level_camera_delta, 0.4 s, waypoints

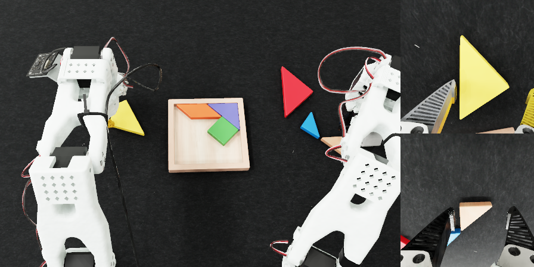R 239 513 238, -4 100 -4, 8 -3 -100, 41. L -116 513 278, -1 100 1, 29 0 96, 56. Camera 540, 3 90 43, 100 -3 0

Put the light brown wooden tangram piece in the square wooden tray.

R503513501501500500499 L500500500500500500501
